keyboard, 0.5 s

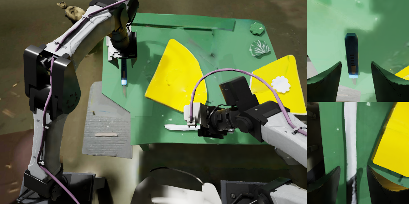R 145 693 144, -60 80 4, 2 -3 100, 44. L -118 693 374, -1 100 7, 100 0 6, 49. Camera 723, -2 95 31, 100 2 0

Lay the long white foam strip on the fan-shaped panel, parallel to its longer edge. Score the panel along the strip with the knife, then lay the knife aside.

R> d1 f8 s3 k2 l1 L> a1 f12 s2 k2 j1 x1
